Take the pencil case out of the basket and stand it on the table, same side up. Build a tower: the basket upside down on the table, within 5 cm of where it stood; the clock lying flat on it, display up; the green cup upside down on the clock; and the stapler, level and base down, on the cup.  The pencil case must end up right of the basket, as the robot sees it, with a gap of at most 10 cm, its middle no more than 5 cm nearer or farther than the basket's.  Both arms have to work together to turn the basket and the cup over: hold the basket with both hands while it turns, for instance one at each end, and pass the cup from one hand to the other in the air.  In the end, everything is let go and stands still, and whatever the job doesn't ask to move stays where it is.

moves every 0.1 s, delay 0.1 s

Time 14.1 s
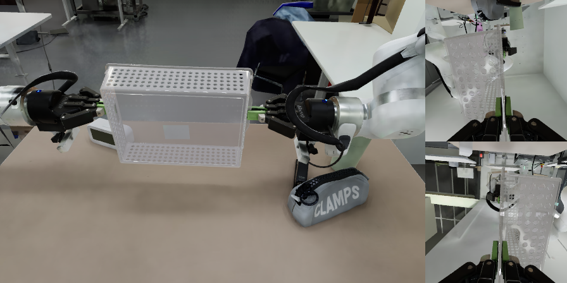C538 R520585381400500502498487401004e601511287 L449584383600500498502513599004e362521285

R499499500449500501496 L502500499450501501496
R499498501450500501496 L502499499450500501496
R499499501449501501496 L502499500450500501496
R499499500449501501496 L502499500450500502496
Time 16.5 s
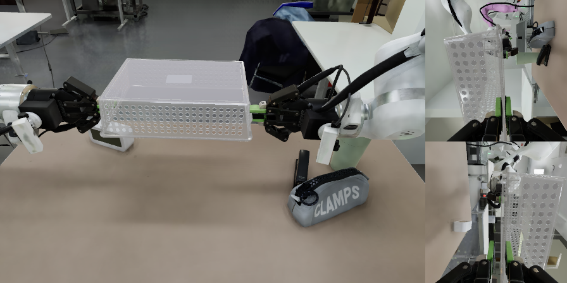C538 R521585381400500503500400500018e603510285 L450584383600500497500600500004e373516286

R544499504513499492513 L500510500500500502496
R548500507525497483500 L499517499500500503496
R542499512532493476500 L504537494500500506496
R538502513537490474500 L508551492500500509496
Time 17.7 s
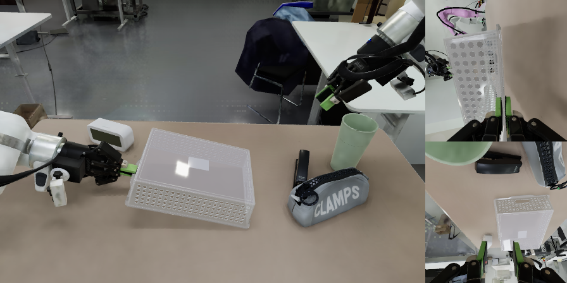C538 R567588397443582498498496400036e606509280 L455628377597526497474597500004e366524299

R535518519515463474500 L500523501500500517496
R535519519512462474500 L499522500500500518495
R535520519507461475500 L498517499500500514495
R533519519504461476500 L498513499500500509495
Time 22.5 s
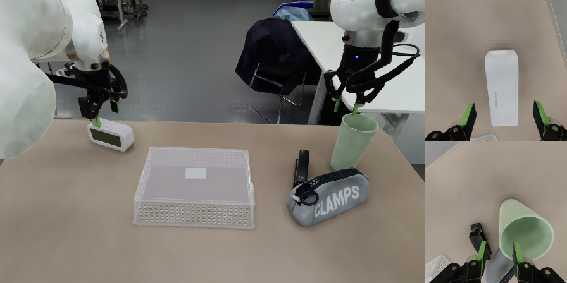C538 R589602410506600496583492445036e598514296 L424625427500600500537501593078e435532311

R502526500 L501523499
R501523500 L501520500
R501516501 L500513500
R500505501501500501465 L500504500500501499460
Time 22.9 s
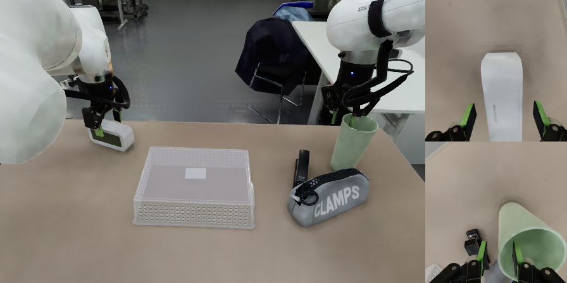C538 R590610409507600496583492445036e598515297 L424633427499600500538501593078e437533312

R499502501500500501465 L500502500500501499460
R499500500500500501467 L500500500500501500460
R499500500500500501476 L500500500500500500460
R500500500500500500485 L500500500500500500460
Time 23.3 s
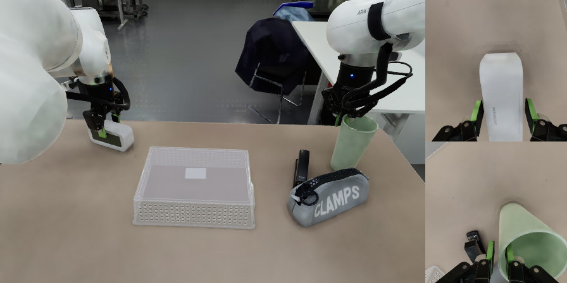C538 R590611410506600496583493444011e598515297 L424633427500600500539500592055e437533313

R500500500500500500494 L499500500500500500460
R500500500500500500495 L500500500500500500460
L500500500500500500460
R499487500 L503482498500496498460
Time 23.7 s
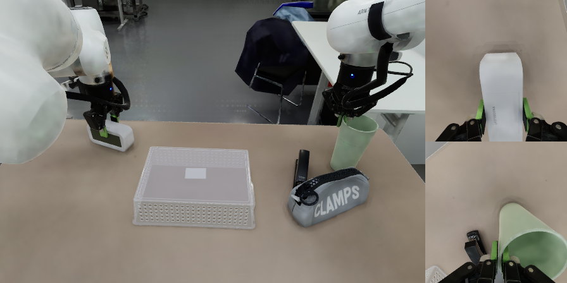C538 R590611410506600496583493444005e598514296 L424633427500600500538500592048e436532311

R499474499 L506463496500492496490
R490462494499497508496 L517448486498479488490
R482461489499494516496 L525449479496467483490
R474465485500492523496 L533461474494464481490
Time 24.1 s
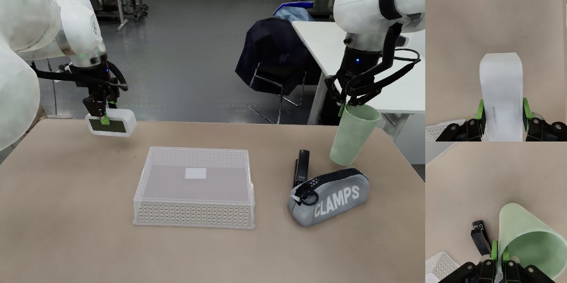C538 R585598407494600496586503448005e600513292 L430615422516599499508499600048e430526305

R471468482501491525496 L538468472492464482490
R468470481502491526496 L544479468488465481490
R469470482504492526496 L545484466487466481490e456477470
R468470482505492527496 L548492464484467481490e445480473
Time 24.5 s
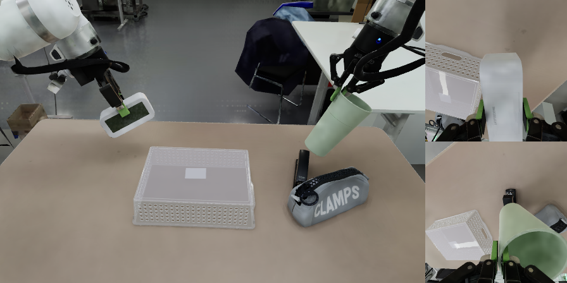C538 R572584400458591496584538461005e604510284 L448605410544590499457521588048e416516294

R468471481505492527496 L550494462483468481490
R468473481506493526496 L549497463480470482490
R466474481507493526496 L551496463478472481490
R464476478508494526496 L550496464475474481490
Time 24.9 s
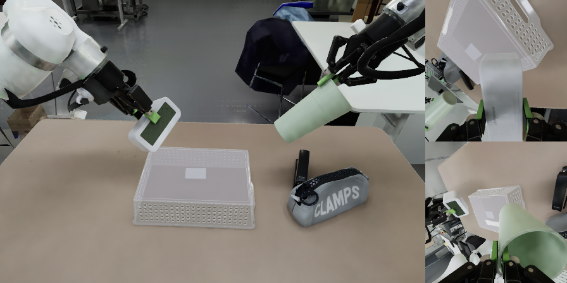C538 R558572392426568497566571475005e608509277 L470603393568574500436559549048e395512286

R465478479508495527496 L551496465474475481490
R464479479508496527496 L547505467477479484490
R463480479509497526496 L542513470480484486490
R463481479510498525496 L529526480489491492490e528497503
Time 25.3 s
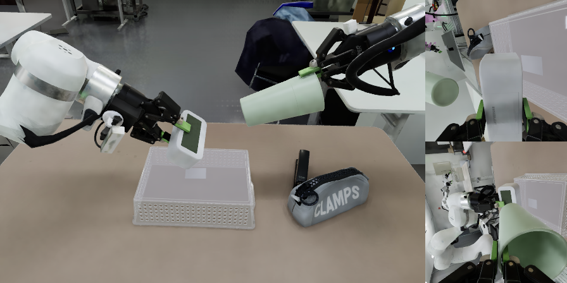C538 R542563383406534498534593489005e611508270 L490605378584555500445584503048e391512285

R465481479509499525496 L519533490497497497490e544497503
R476487486506500518496 L508525497
R485491492504500511496 L504509500
R494494497502500505496 L498498503500500499535
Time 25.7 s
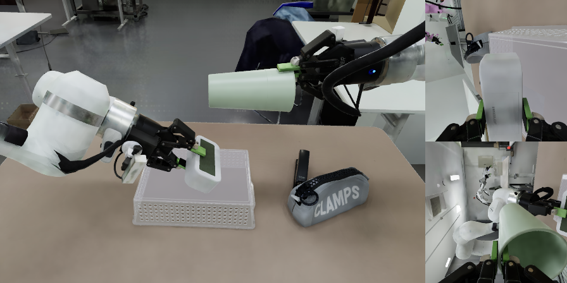C538 R532558377400510499510599499005e612508268 L495615375584554501446584499048e401511286

R498497498 L499500500500500499535
L501500500500500500535
R500498500 L501500500500500500529
R500498499 L501501500500500500521
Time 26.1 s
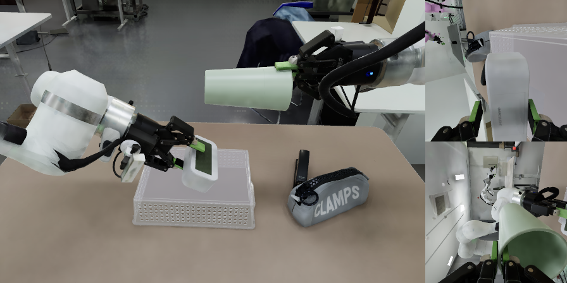C538 R531557377400507499507600500005e612508267 L494615376585553501447585499070e401511286

L501501500500500500513
L500500500500500500505
L500500500
hold
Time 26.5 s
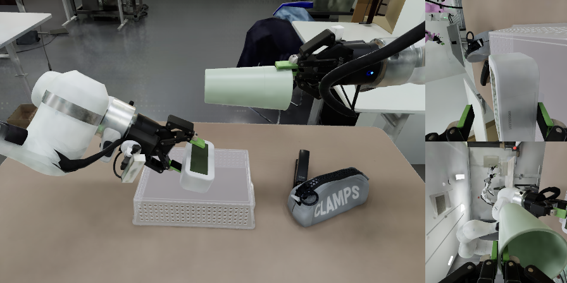C538 R531557376400507499507600500005e612508267 L494615376585553501447585499083e401511286

L498500500500500502500
L496501500500500504500
L491501500500500509500
L488502499500500512500
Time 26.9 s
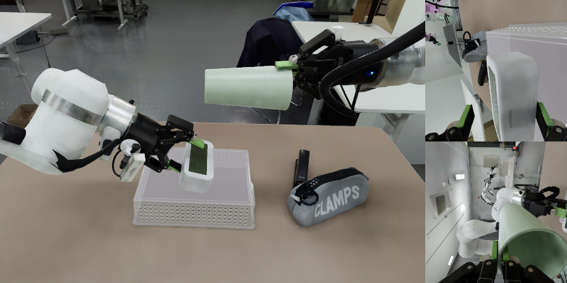C538 R531557376400507499507600500005e612508267 L493615376582557501443582500083e400511286

L486493499512509507500
L486486498523519500500
L484479498532525493500
L486477498536527490500
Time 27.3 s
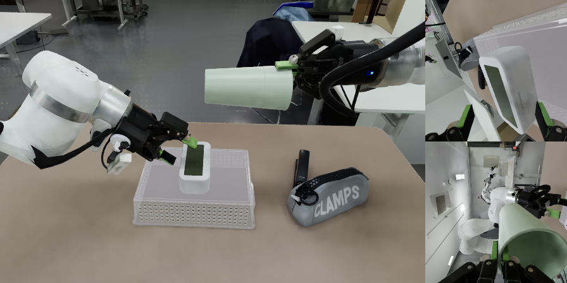C538 R531557376400507499507600500005e612508267 L488611376579562501441575531083e390512285

L491485498523516492500
L492485499525516493500e479505497
L494479499539523492500e475507497
L492471500543523488500
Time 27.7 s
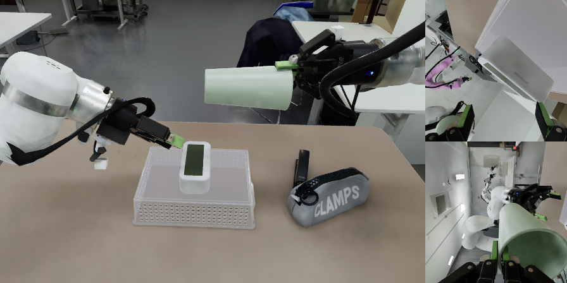C538 R531557376400507499507600500005e612508267 L484602376587550501471548583083e376515285

L493483498526513491500
L497485498527513493500
L503478500542518492500
L503468502547518488500
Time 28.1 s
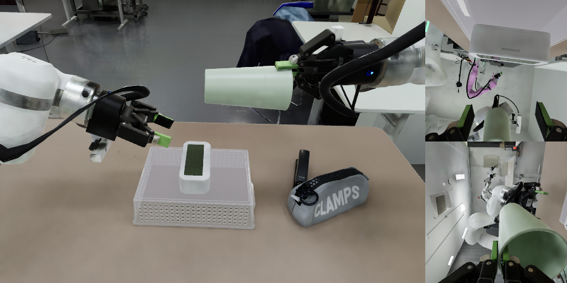C538 R531557376400507499507600500005e612508267 L483594376592539501496508600083e365520285

L503473499548515488500
L506473499547513489500
L507473500548510489500e470530514
L505472501549509488500
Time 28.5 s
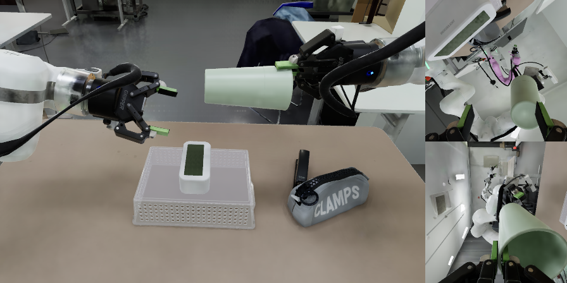C538 R531557376400507499507600500005e612508267 L485580376598519501513431571083e348534292

L505471500550506488500
L505471501549504488500
L504479501536502492500
L503487500524501495500
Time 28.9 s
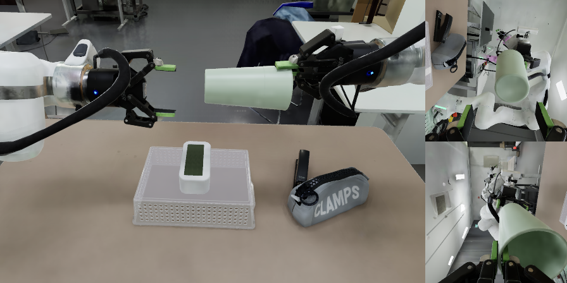C538 R531557376400507499507600500005e612508267 L487568376600502501502401511083e339547298

L501494501512500498500
L500497500
hold
hold
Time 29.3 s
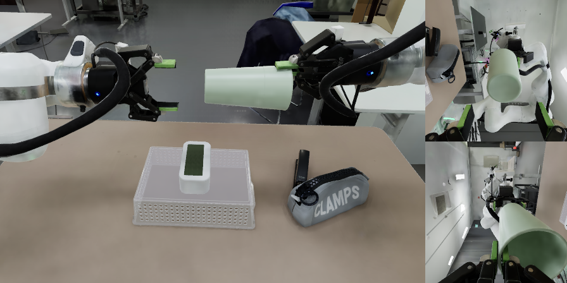C538 R531557376400507499507600500005e612508267 L488567376600500501500400501083e337552300

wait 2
L504499500
L509499500
L522500500
L530499501500499500500
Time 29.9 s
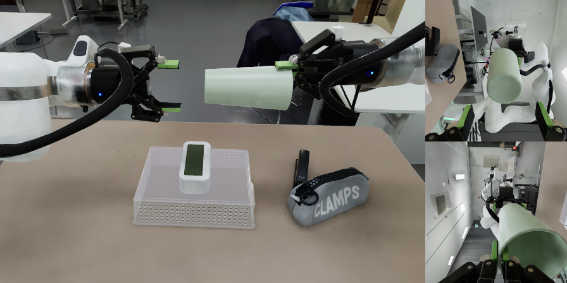C538 R531557376400507499507600500005e612508267 L490567375600500501500400500083e338552303

L535500502
L534500503500499500500
L524500503
L516500502
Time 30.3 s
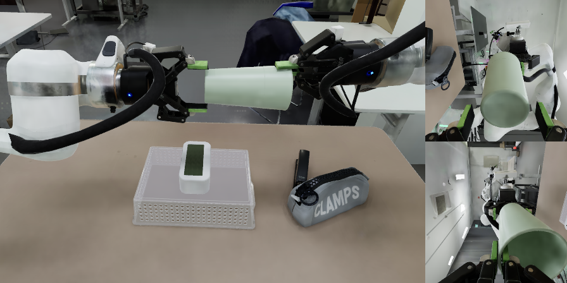C538 R531557376400507499507600500005e612508267 L504567375600501501501400500083e345553313

L505499501500499500460
L501500501500499500460
L500499500500500500460
L500499500500500500460
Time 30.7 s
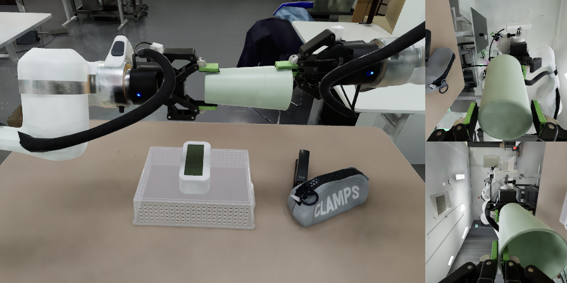C538 R531557376400507499507600500005e612508267 L506567376600501502501400500070e347554316

L500500500500500500460
L500500500500500500460
R500500500500500500526 L500500500500500500460
R500500500500500500526
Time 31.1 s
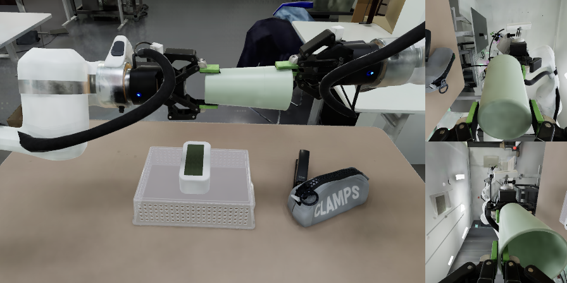C538 R531557376400507499507600500005e613508267 L506567376600501502501400500068e347554316

R513499501500500500524
R527499501500500500515
R539511503499500492537 L499501500500500505490
R539524505497500483530 L497501500500500509490
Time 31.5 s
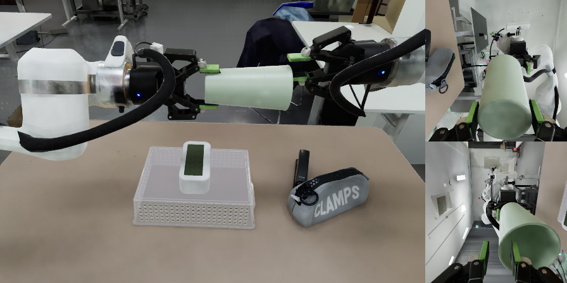C538 R538557377400508500508600499031e613509267 L506567376600502502502400500068e348551314

R529541509495501473529 L493501499499500519490
R523552512494501468520 L490502499499500526490
R518559514494502465511 L488505499498501532490
R519557516495503465500 L487503499498500532490
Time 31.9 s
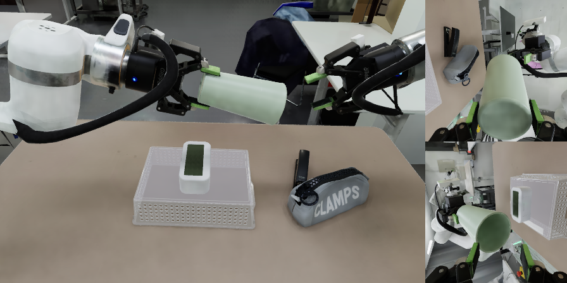C538 R551576381411546500546588492059e612508268 L504569376595532503532405500068e359529299

R520556515496504466500 L485503501499500532490
R519556514495505466500 L485503500499500532490
R517558515496506465500 L487504500498500532490
R515558516497506465500 L488504501499499532490
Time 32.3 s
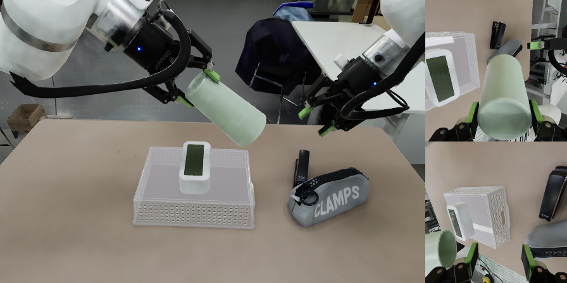C538 R559603388451587500586548480060e605509276 L498572375565576501576435501068e383513282

R514556515498506466500 L488504501500499531490
R515555516499506467500 L489505502500499531490
R510539513500504476500 L490505502499499531490
R506525509500503484500 L491505503500499531490
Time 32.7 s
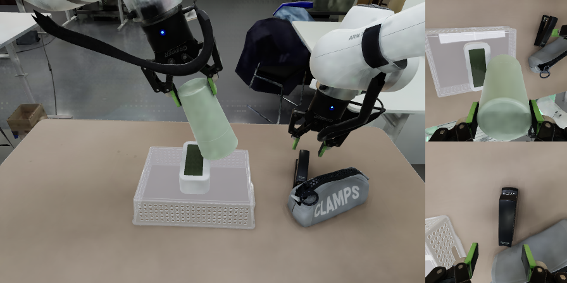C538 R563626393494600500596506473060e599511287 L494576375524597500597476502068e401511282

R507508504500502493500 L494502503500500523490
R503502501 L495500502500500515490
L495498502500499506490
L497497502
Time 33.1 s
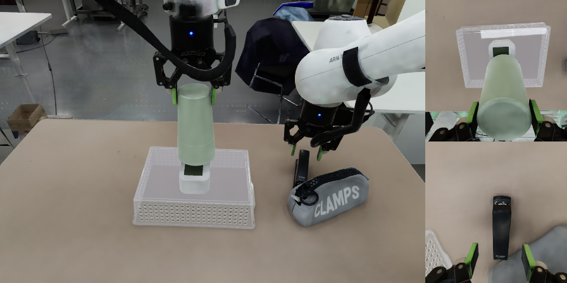C538 R565627394500600501596501471060e597512290 L492577375500600499600500502068e415512284

L499497502
L499498501
L499498501
hold
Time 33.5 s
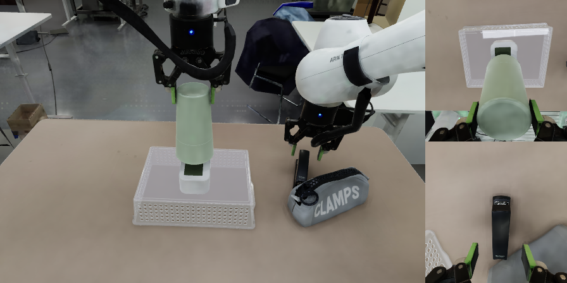C538 R565627394500600500596501471060e597512290 L492577375500600499600500502068e415512284

hold
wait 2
R500506500 L500504500
R500512500 L501509500
R500523501 L501512500
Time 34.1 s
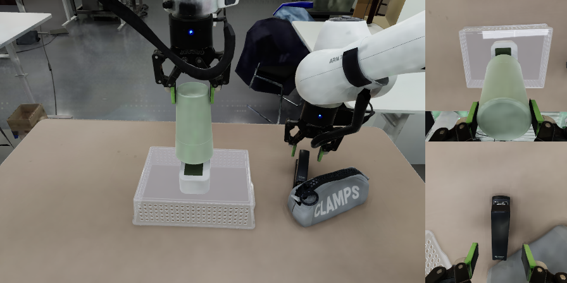C538 R565630394500600500596500471060e596513292 L492578375500600499600500502068e415512284

R499529501 L500512500
R499526500 L500508500
R499518500 L500505500
R500506500500500500460 L500502500500500500515
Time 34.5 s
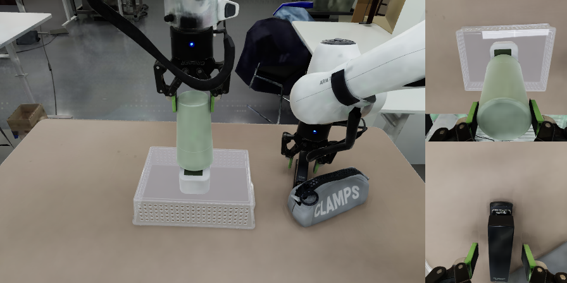C538 R565639394500600500596500471060e595514296 L492582375500600499600500502068e415512284

R500502500500500500460 L500501500500500500515
R500500501500500500460 L500500501500500500515
R500500501500500500460 L500500500500500500511
R500500500500500500461
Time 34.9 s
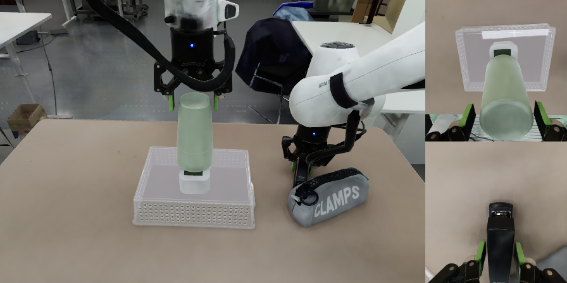C538 R565641394500600500596500471035e594515296 L492582375500600500600500503082e415512284

R500500500500500500470
R500500500500500500473
R500500500500500500473
R498482499500500500473 L500492500
R496464499 L500484500
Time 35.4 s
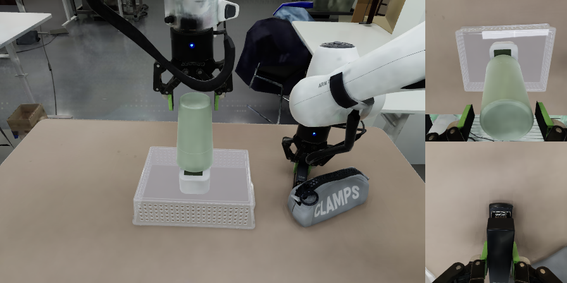C538 R565639394500600500596500471027e595514294 L492582375500600500600500503083e415512284

R485446495 L494471500
R476445492 L489465499
R470449492 L469472497
R472449493 L454483495
